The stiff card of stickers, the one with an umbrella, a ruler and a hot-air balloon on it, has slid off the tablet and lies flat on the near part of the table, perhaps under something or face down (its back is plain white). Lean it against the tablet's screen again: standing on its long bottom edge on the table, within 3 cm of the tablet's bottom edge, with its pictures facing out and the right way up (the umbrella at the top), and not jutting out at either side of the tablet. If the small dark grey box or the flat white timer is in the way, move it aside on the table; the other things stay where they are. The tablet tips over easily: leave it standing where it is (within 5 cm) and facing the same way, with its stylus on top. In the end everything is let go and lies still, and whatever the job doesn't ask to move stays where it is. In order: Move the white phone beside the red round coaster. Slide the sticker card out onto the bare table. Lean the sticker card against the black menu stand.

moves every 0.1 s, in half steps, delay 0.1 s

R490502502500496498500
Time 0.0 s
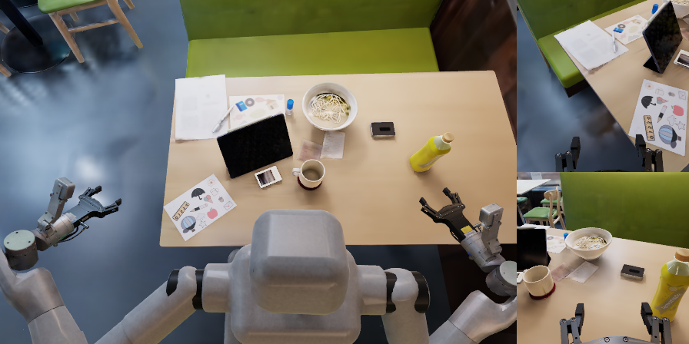C570 R626734322463528589592501538070e600738208 L389739322543557570585499448070e405706212

R480504507498494496500
R455510514496486490500e527466481
R435514521493478486500e539454478
R411524522489470482500
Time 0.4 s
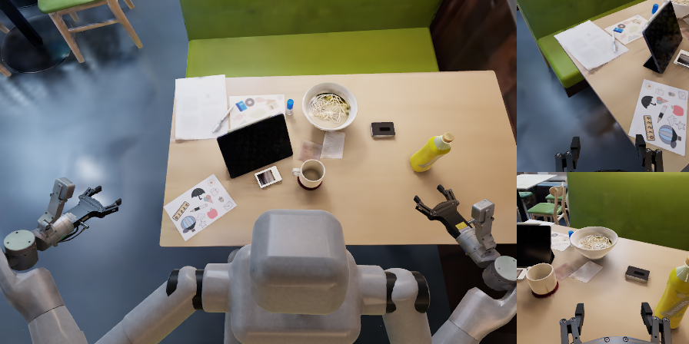C570 R616736326456533583587496548070e605735207 L389739322543557570585499448070e405706212

R399524529491468478500
R393522531491466476500
R393520531491464478500e579462530
R393518533491464478500e590460546
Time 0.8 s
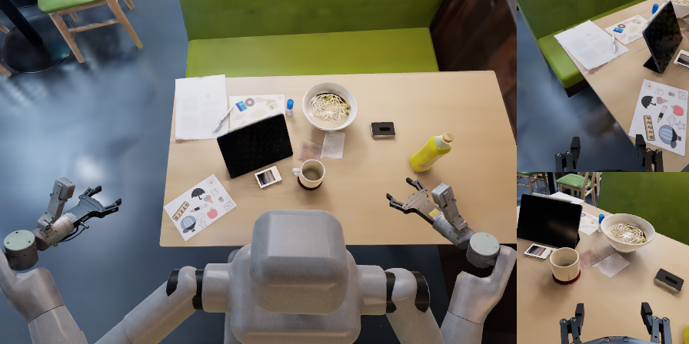C570 R599740332446544571575488565070e615729211 L389739322543557570585499448070e405706212

R391524529489462476500
R391522529491462476500
R391518531493464476500
R393518533493464476500
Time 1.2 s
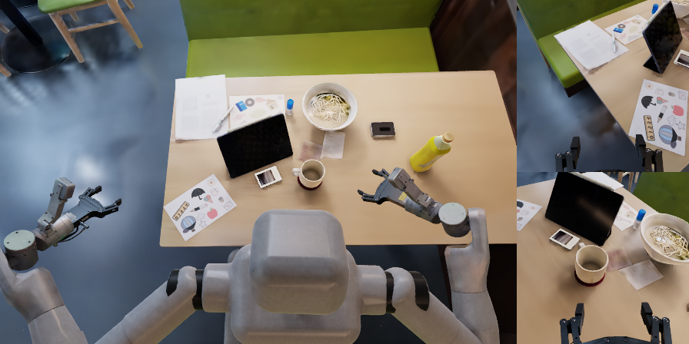C570 R577746338439558553556484582070e633720228 L389739322543557570585499448070e405706212

R393516531493462476500
R399516533495464474500
R406516536495464472500
R412520542495464468500e466566676
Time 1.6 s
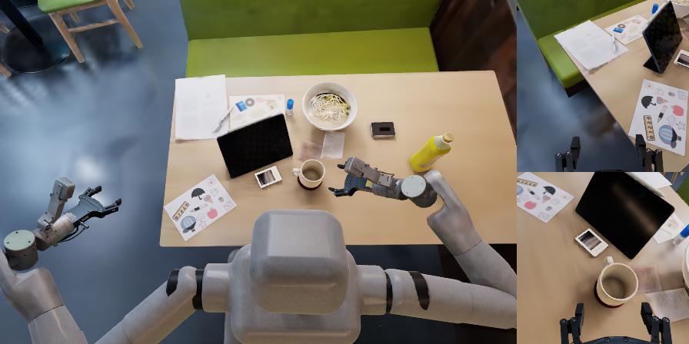C570 R558751341437569535534484593070e644711253 L389739322543557570585499448070e405706212

R382516553495458470500e429608705
R348522557495448468500e404594737
R328528558494440464500e383558753
R324538554494436462500e371518750
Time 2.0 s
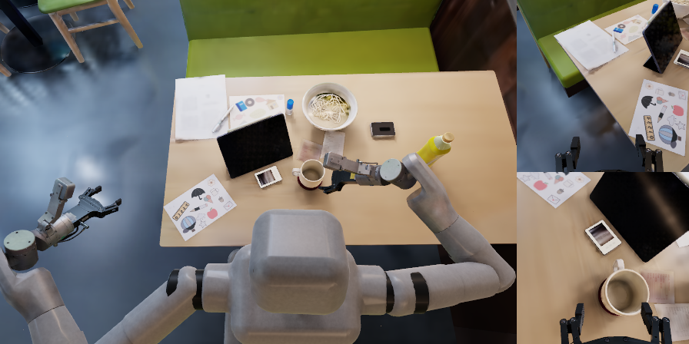C570 R546758346440578520516488598070e636718276 L389739322543557570585499448070e405706212

R334548547494438460500e362484728
R358558540496444462500e362464688
R387556533499454470500
R415558524497464476500
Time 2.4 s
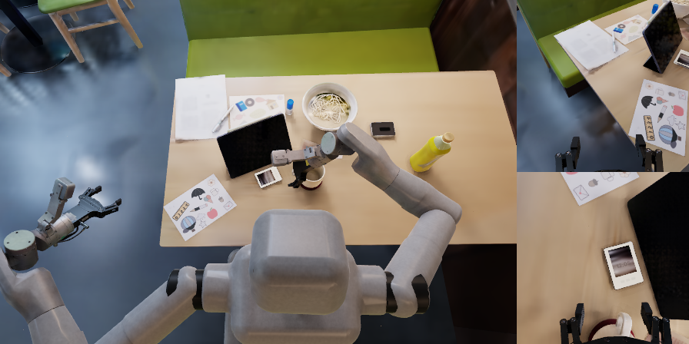C570 R521771353457590496478494597070e614719308 L389739322543557570585499448070e405706212

R423562515493468480500
R443568515495478486500e414482546
R463572518498488492500e439488529
R489556517500496496500
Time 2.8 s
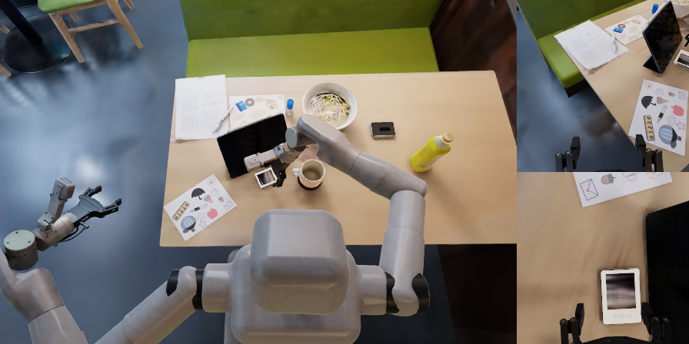C570 R510785355468594487462500592070e597717319 L389739322543557570585499448070e405706212

R494538510
R496520502
R498510498e496492504
Re500488504
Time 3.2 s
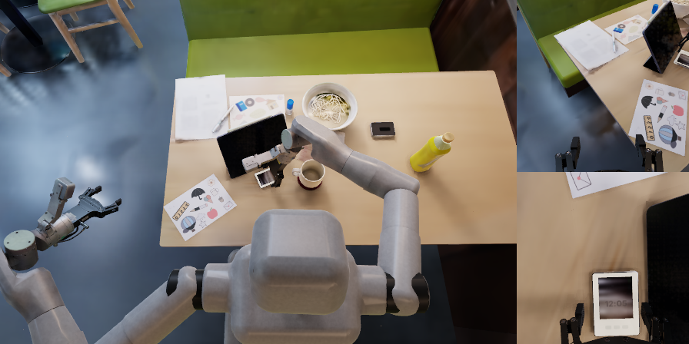C570 R509790356467594486462501592070e594717320 L389739322543557570585499448070e405706212

R502498504
R502498502
hold
hold
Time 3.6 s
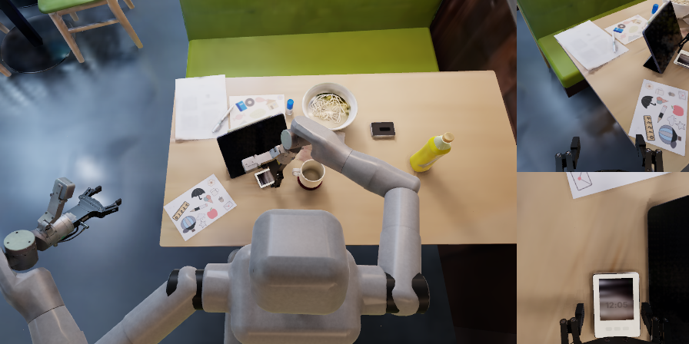C570 R509790357468594487462500592070e594715320 L389739322543557570585499448070e405706212

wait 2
R498502502
R496504504
R494504504
R494504502e492480510
R494504502e492476510
R498502510
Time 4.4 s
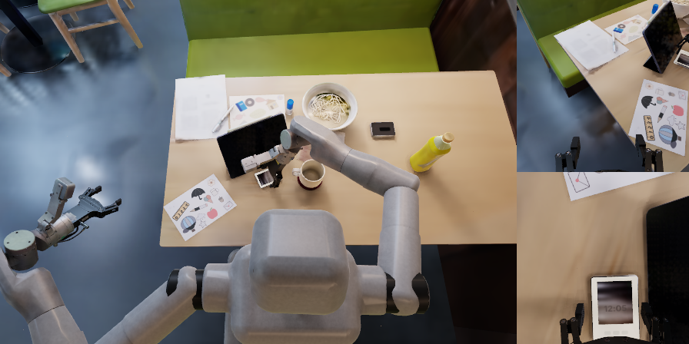C570 R508791357468594486462500593070e593714321 L389739322543557570585499448070e405706212

R496502508
R496506502
R498508498
R498508498e494488506
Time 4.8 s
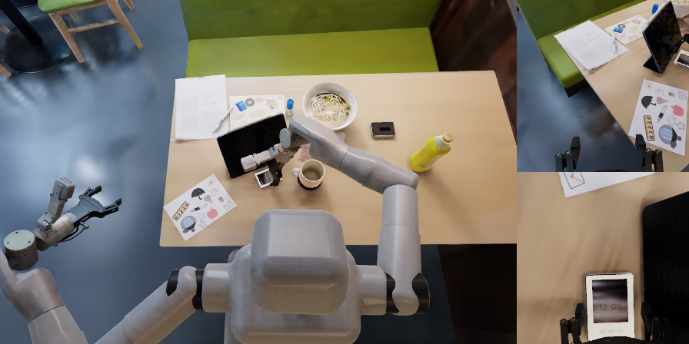C570 R508792358468594487462500593070e592712322 L389739322543557570585499448070e405706212

R498510498e494486506
R502508502
R500508500
R498508498
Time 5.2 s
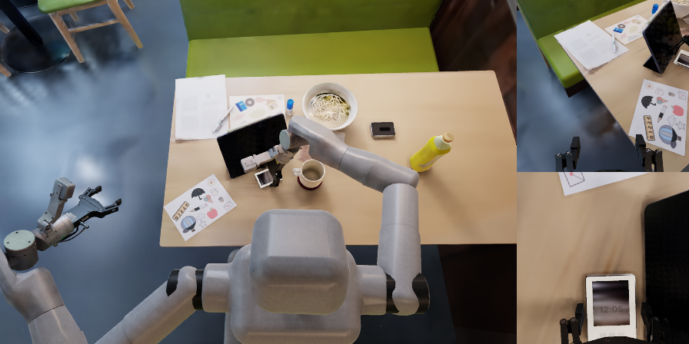C570 R508793358468594487462500592070e591712322 L389739322543557570585499448070e405706212

R498510498
R498510498
R500512498e494492504
R500512498e494490504
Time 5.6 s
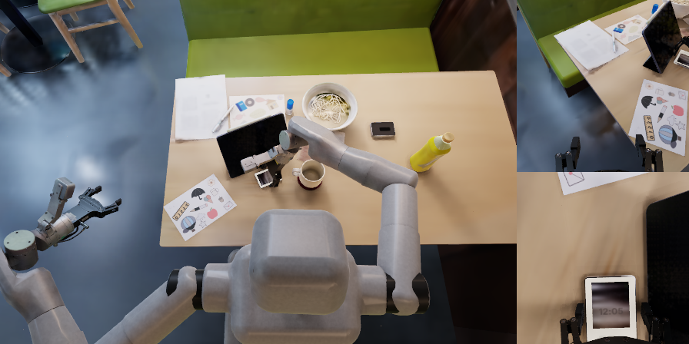C570 R508795358467594486462500593070e591712322 L389739322543557570585499448070e405706212

R502508502
R500510502
R500500500
R500500500
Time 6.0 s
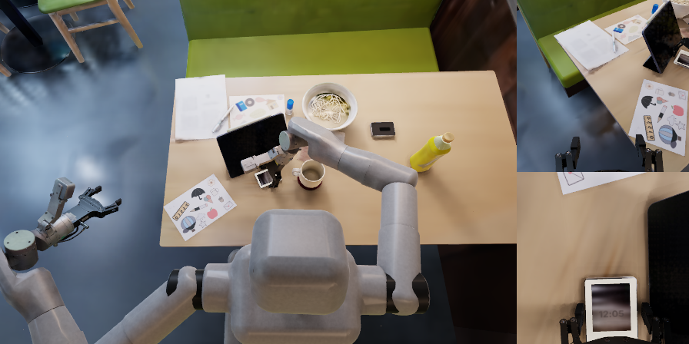C570 R507795358467594486462500592071e591711323 L389739322543557570585499448070e405706212

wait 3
R500500500
R500498500
R500498500500500500460
R500498500500500502460
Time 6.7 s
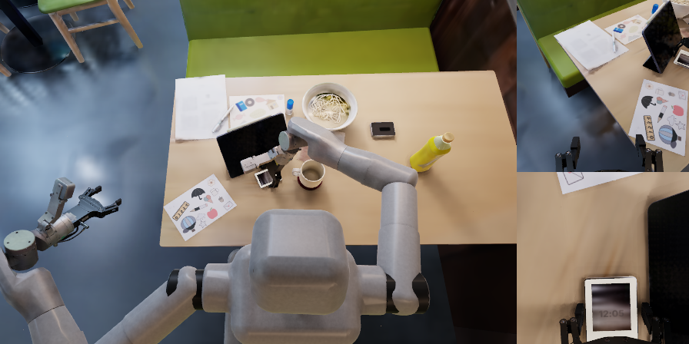C570 R507795358468594486462500592062e591711323 L389739322543557570585499448070e405706212

R500500500500500502460
R500500498500500500460
R500500498498500500460
hold
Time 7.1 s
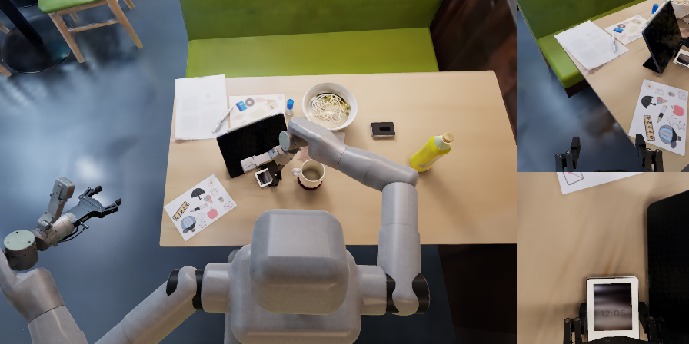C570 R508795358468594487462500592062e591711323 L389739322543557570585499448070e405706212

hold
hold
hold
R500490496
R504478492
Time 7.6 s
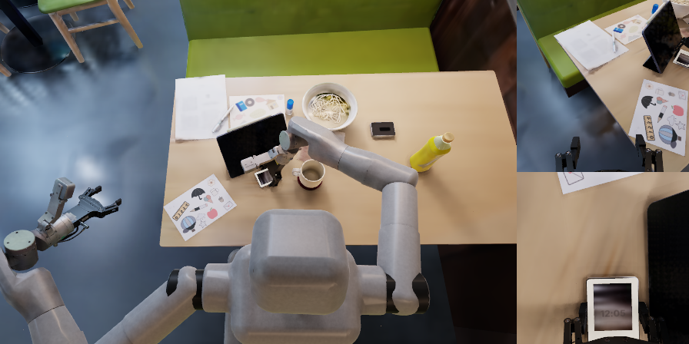C570 R507795358468594486462501592062e592710323 L389739322543557570585499448070e405706212

R513468477502502500490
R522464465502504500490
R537476438500508500490
R550488420500512500490
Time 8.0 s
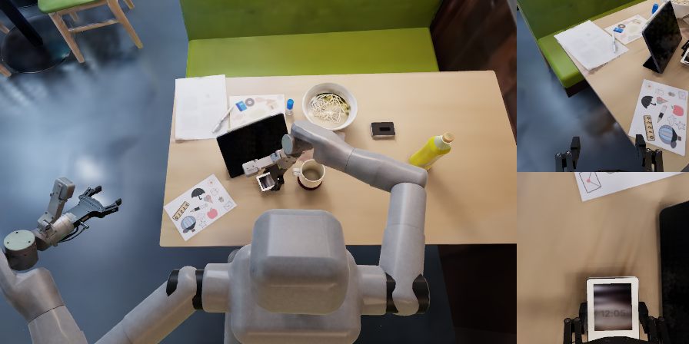C570 R511789350467594488465500594062e600709320 L389739322543557570585499448070e405706212

R560496403500512500490
R560498399500514502490
R548504418498510502490
R539512434498508500490
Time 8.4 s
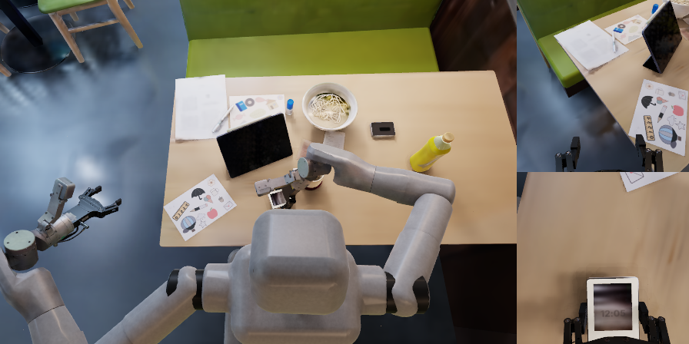C570 R521789332466593490473500596062e615711312 L389739322543557570585499448070e405706212

R524522463
R513530475
R506528490e503522488
R504522496e500520492
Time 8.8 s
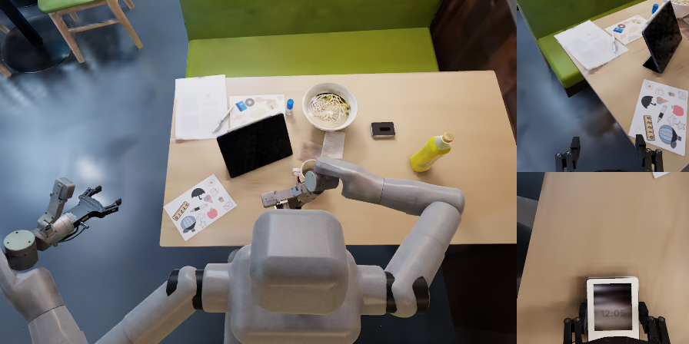C570 R525794326466594491475500597062e619713308 L389739322543557570585499448070e405706212

R502512500498500500514
R500504500500500500509
R500500502500500500508
hold
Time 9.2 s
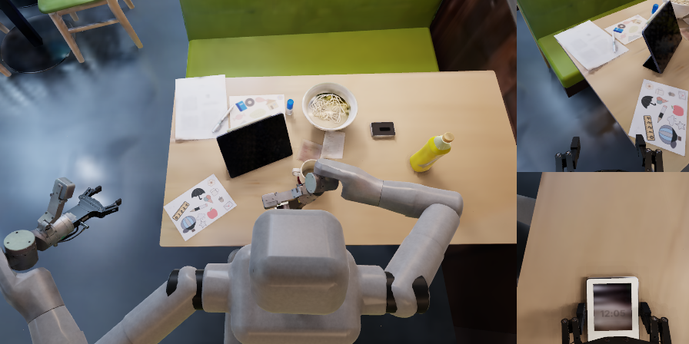C570 R525795326466594491475500597069e619715307 L389739322543557570585499448070e405706212

hold
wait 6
R500490500 L504506504500496500500
R500480500500502504500 L508514508498492500500
R502452500498506510500 L525530515496482500487
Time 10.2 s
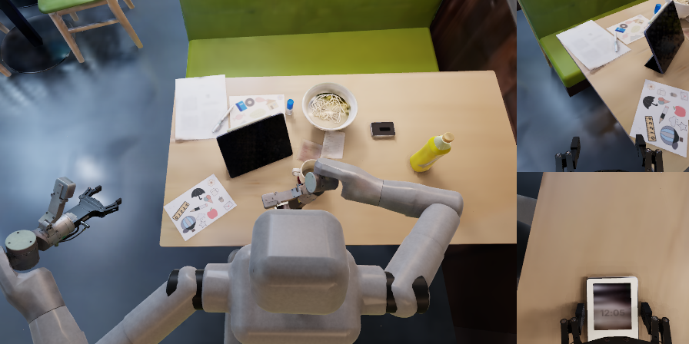C570 R524793326465593491475500597070e621714306 L389740323541558571587499451070e406707210

R506434502499510512500 L535542522494472500487
R522432509501522518500 L549556528494466498477e535556478
R539436514501530524500 L556564534494462498484e537570484
R557446513499538528500 L564564539494460498475
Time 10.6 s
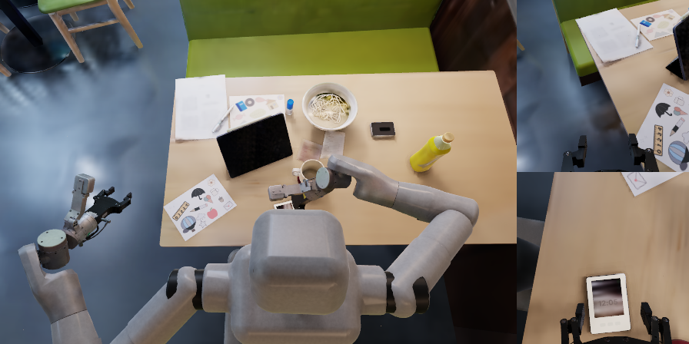C570 R527779328451587496488498599070e630711297 L395751329521562576597498476045e411715207

R561448515501542528500 L566564539494460498483
R567452513499542528500 L566566539494460498478
R567452511499540528500e555460385 L568568539494460498486
R561462511499536522500e540456402 L570568537496462498484
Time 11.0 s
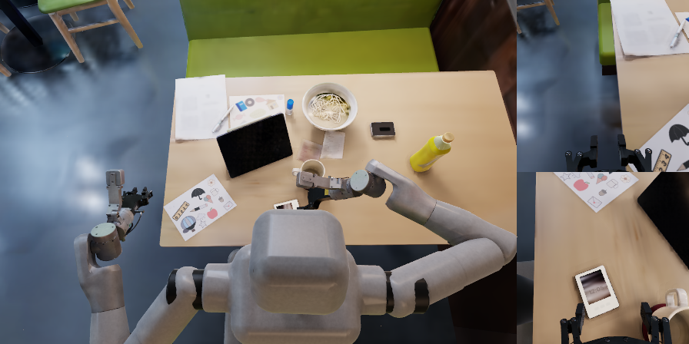C570 R537767332434574514517497598070e642705278 L405766335494567574600499509019e419731211

R552472504499530518500 L570568537498462496490e548592550
R536484500499520512500 L570572533496462494492e550580554
R526492501498514506500 L567580527494462496500
R512498499498506504500 L563570525496468494500
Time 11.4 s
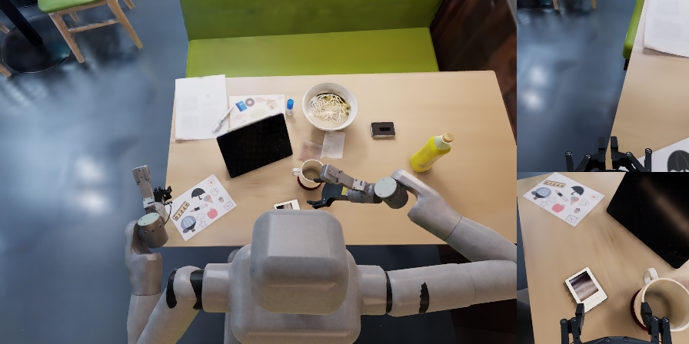C570 R544762334430567525533500595070e647698266 L415781340472570566593501538004e430748220

R506500498 L555562522496472494500
R504502498 L535540514498480498496e533530533
R502502498 L529528511498490496500e513514521
L510512506
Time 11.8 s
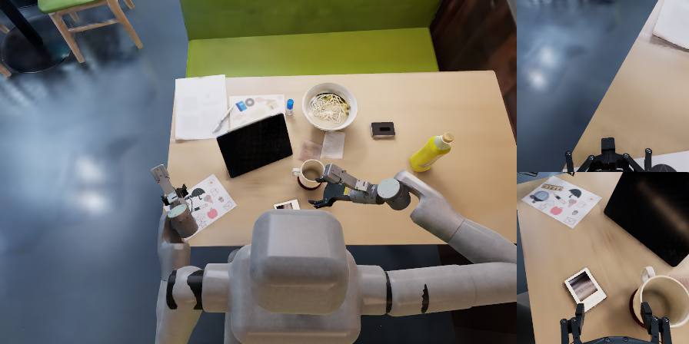C570 R545762334429566525533500594070e647697264 L422790343464572560586500551000e440757227

L506504504
hold
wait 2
L502506498
L502510498
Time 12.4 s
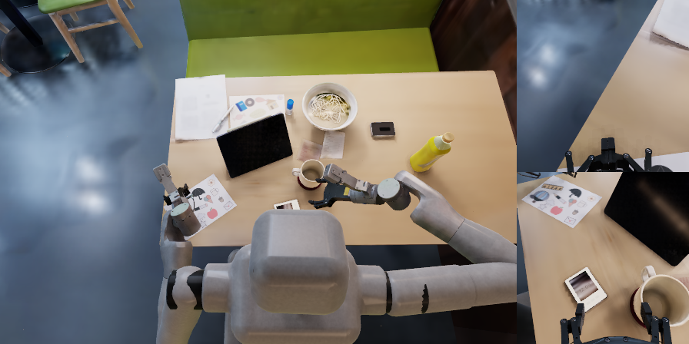C570 R545762334429566525533500594070e647697264 L423791344464572559585500552000e440758228

L502512498
L502510498
L502510496
L502510496
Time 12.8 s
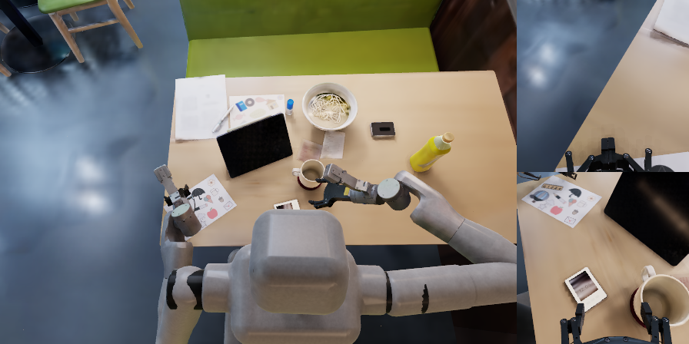C570 R545762334429566525533500594070e647697264 L423793343464572559585499552000e440758227

L502512496
L502510498
L502510498
L502510500
